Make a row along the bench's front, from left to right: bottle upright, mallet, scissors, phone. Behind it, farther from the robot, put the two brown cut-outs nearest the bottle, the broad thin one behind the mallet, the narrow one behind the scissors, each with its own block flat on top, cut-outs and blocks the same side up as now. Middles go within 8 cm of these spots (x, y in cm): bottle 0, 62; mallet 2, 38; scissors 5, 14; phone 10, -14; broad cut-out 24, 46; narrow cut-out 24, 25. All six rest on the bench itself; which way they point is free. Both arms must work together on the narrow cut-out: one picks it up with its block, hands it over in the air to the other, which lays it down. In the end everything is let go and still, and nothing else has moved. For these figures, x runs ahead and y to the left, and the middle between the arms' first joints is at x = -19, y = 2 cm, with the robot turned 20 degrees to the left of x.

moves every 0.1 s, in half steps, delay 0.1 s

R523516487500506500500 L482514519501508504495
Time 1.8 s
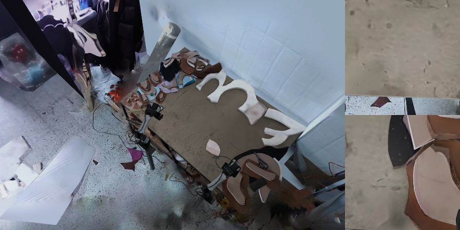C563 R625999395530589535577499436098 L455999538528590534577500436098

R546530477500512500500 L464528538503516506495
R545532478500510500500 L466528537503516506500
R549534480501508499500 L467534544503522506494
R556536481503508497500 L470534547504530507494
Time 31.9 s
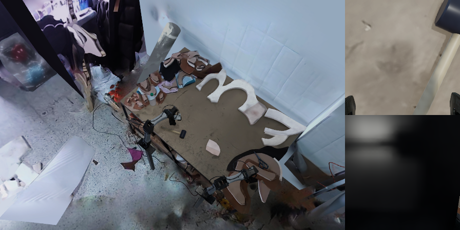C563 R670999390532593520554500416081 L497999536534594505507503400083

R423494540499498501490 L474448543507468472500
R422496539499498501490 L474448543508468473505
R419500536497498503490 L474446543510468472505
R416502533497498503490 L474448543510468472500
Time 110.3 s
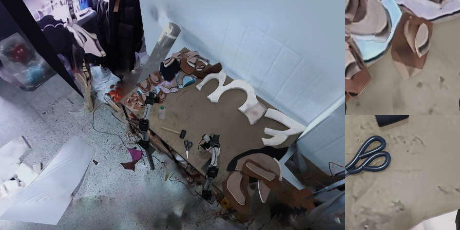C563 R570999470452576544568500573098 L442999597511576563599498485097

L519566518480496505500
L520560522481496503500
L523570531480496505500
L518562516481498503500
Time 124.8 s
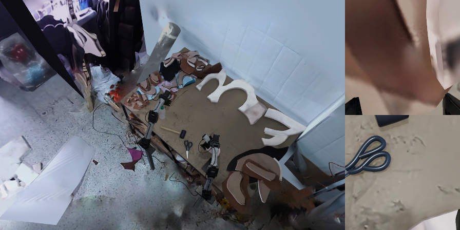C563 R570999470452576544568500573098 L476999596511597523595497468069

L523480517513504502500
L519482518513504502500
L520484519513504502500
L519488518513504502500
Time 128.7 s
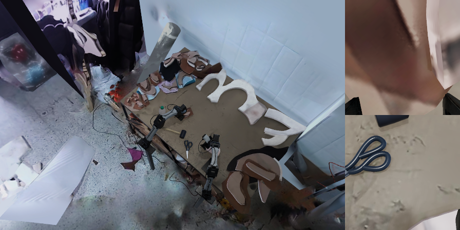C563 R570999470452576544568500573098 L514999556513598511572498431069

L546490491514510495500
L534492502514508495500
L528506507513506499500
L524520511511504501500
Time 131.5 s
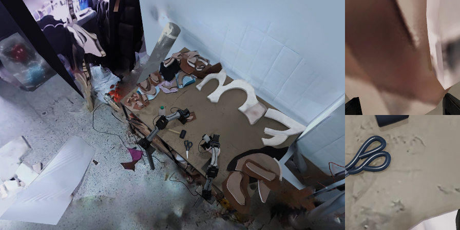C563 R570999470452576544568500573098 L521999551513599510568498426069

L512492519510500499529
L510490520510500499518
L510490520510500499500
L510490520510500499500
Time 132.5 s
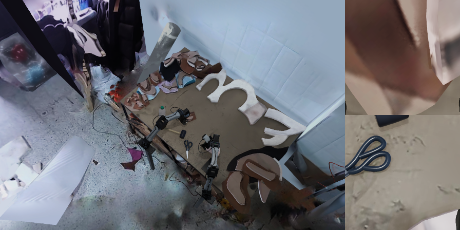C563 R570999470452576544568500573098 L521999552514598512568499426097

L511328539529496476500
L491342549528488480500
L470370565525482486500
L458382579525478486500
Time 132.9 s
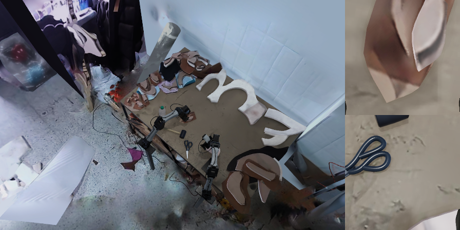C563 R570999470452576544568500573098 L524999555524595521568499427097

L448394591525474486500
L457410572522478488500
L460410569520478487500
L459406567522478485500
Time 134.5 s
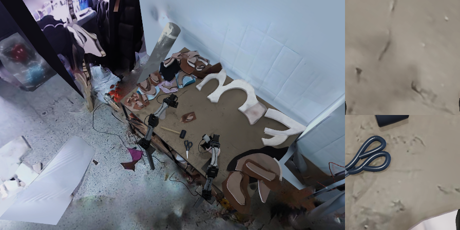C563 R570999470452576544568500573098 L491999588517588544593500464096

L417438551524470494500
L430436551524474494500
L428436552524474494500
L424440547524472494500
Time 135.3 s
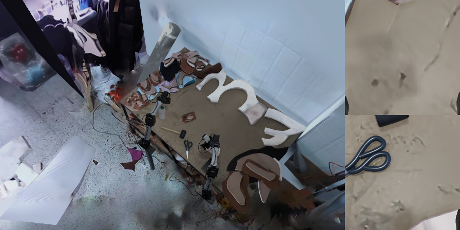C563 R570999470452576544568500573098 L469999599507586551599500487092

L410438544524470497500
L422440539524474497500
L419438530524472497500
L417438522523472498500
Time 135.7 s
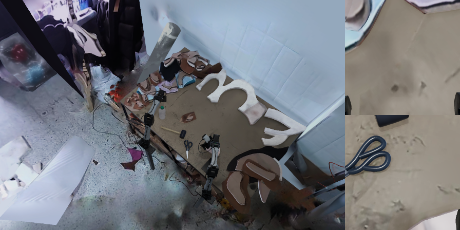C563 R570999470452576544568500573098 L458999603501585553600500499088

L406434518523470498500
L417434519524474500500
L415436507523472501500
L417438495523472501500
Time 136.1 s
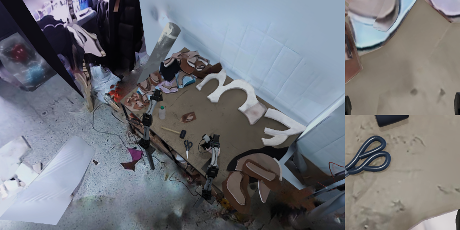C563 R570999470452576544568500573098 L446999604495584554599499511088

L407438487521470502500
L420436495521474502500
L417442498521474502500
L417454492521474502500
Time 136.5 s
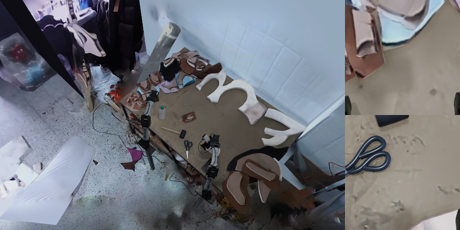C563 R570999470452576544568500573098 L435999601488583554597499522088

L404466484518472502500
L424460494520476504500
L444478513520480504500
L466496525520486504500
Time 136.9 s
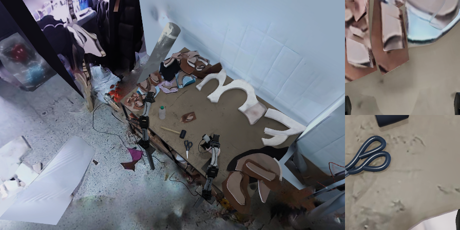C563 R570999470452576544568500573098 L423999598483583552594499533088

L472514528517488504500
L473516530515490502500
L473500533517490504500
L474502531514490503500
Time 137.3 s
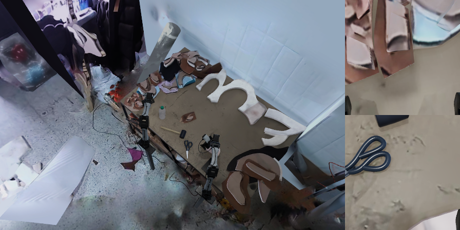C563 R570999470452576544568500573098 L421999599481583553593498536088

L479504530513492505500
L480508526511492503500
L479508525510492505500
L479504525510492505500
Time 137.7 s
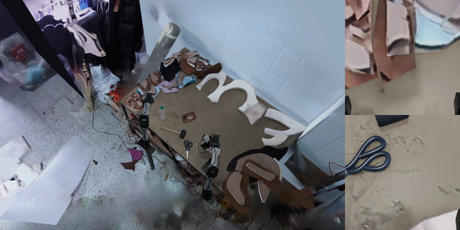C563 R570999470452576544568500573098 L420999600481583553593497537088

L481500523510492505500
L481498523510492505500
L481500520510492505500
L479496519510492505500
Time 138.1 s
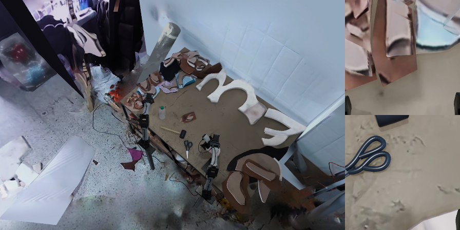C563 R570999470452576544568500573098 L420999601481583553592497538088

L481492518510494505500
L481486518510494505500
L481484518510494505500
L482486516510494505500
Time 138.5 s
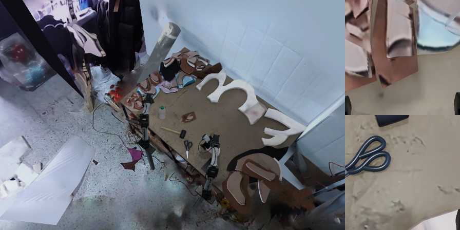C563 R570999470452576544568500573098 L419999602481583553592497539088

L484486515510494505500
L484486515508494506500
L484486515508494506500
L484484515508494506500
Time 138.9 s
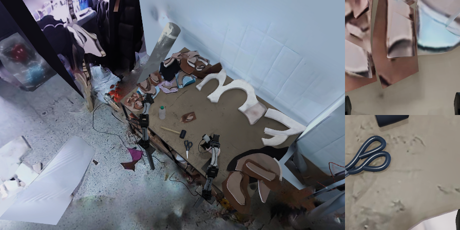C563 R570999470452576544568500573098 L419999602481583553592497539088

L485484516508494506500
L485484516510494505500
L485482516510494505500
L484482515510494505500
L484482515510496505500
L483510526512490508495
L481538536518486511495
L480536534517486509500
L481546539518484511500
L482536549526482511500
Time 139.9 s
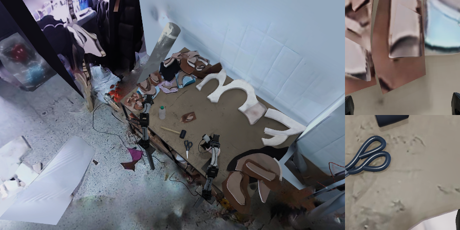C563 R570999470452576544568500573098 L418999603477582552591498542084

L484518547526482511500
L488522543522486510500
L491516541522488510500
L490504536521490508500
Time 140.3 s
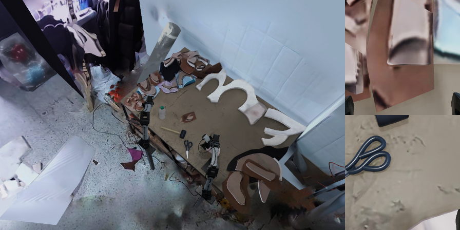C563 R570999470452576544568500573098 L417999606473579554588499547084

L490508528517492506500
L492506527517494506500
L492498524514494506500
L490502522514494506500
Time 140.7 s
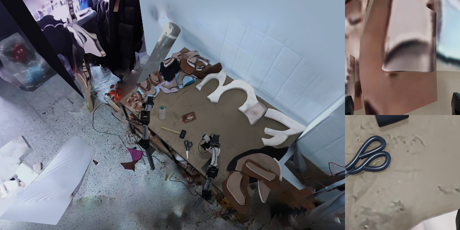C563 R570999470452576544568500573098 L416999608471577556588498548084

L490500522511494506500
L492500521511494506500
L491496519511494506500
L492494518511496506500
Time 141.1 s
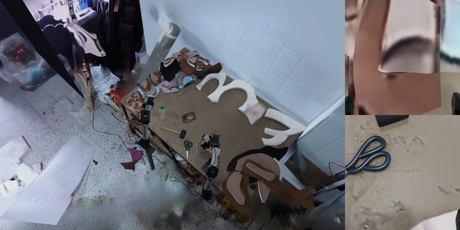C563 R570999470452576544568500573098 L416999609471577557587497549084

L492496518511496506500
L492500518511496506500
L491502517510496508500
L491496517508496506500
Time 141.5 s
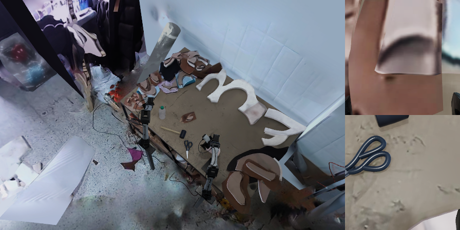C563 R570999470452576544568500573098 L416999609471576558587497549084

L492492515508496506500
L491492514508496506500
L491486514508496506500
L491486514508496506500
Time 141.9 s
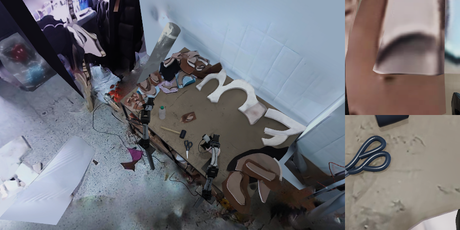C563 R570999470452576544568500573098 L416999609471576557587497549084

L491486514508496506500
L491486514508496506500
L491486514508496506500
L491486514508496506500
L491486514508496506500
L492486512507496505500
L495490510506498503500
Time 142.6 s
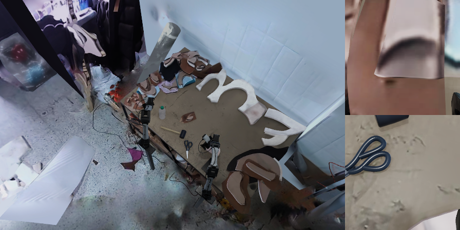C563 R570999470452576544568500573098 L416999610469575558587497549084

L497492508
L498494507
L500494506
L498494504
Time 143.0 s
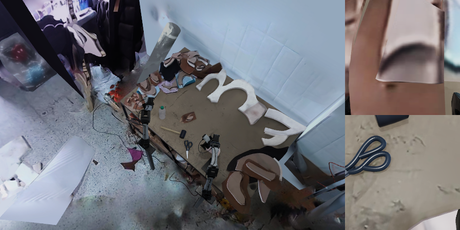C563 R570999470452576544568500573098 L415999610469574559587497550084

L498496504
L498496504
L498496504
L498496504
L498496504
L498496504
L500496503
L500496503
L500494503501500501495
L500496503501500501495
L500496503501500501492
L501496504501500501492
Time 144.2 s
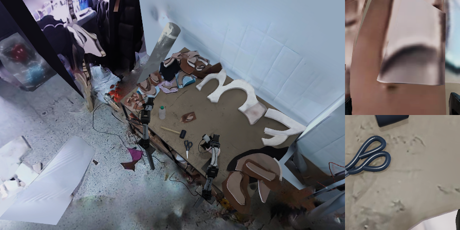C563 R570999470452576544568500573098 L415999611468574559586497550077

L501496504500500500492
L503496503500500500492
L503494503501500499492
L503494503501500499492
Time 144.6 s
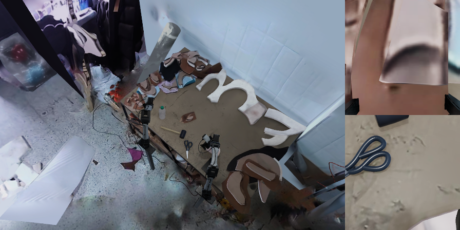C563 R570999470452576544568500573098 L415999610467574559586498550066

L503494503501500499492
L503494503500500500492
L503494503500500500492
L503494503500500500495
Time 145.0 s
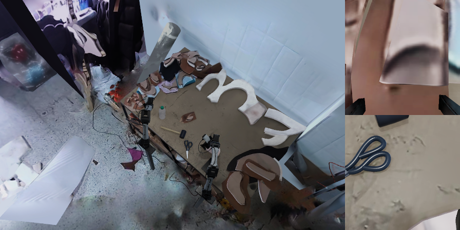C563 R570999470452576544568500573098 L415999610467574559586498550059

L503494503500500500495
L503494503500500500506
L503494503
L503494503
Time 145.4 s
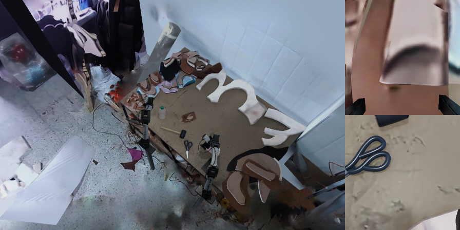C563 R570999470452576544568500573098 L415999611467574559586498550059

hold
hold
hold
hold
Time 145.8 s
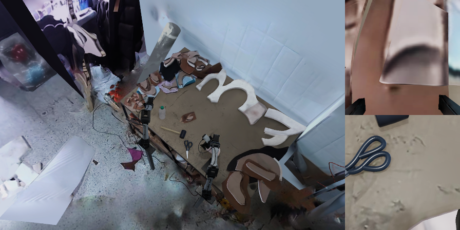C563 R570999470452576544568500573098 L415999611467574559586498550059

hold
hold
L500470506
L498440510
L498408515
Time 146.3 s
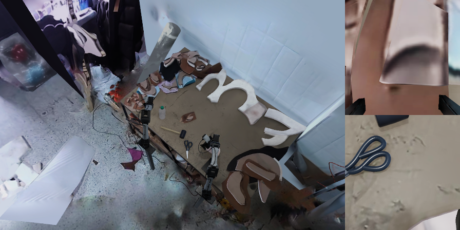C563 R570999470452576544568500573098 L415999611467574559586498550059

L495388515
L497374511503502500500
L497364506
L510360502503510500500
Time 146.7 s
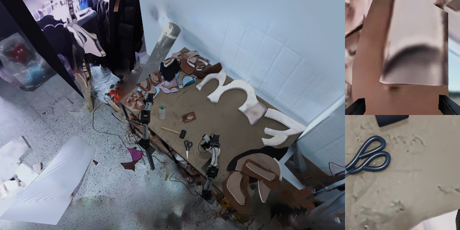C563 R570999470452576544568500573098 L416999616467574559586498550059

L521360497500516500500
L549372491499530501500
L573384488497542500500
L582420493496546501500
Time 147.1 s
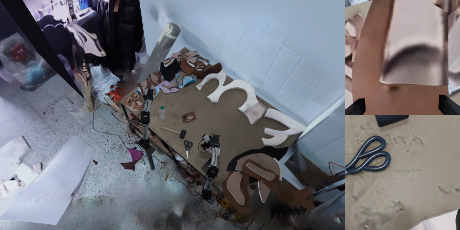C563 R570999470452576544568500573098 L419999619470572563589497545059

L575448499497542500500
L561468504497536500500
L546482506499530499500
L538490512499524499500
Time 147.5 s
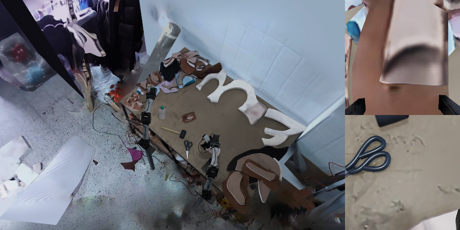C563 R570999470452576544568500573098 L430999620481572566596498529059

L532504511499522499500
L529512511497518500500
L528512510497518500500
L528508513499516499500
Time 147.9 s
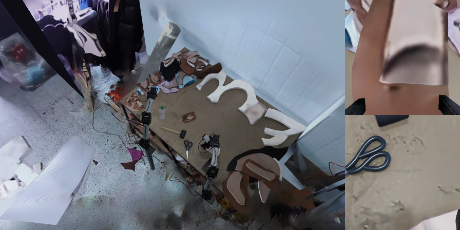C563 R570999470452576544568500573098 L433999621486573567598499522059

L528504513500516497500
L526502511500514497500
L521500508500512497500
L517500506500510497500
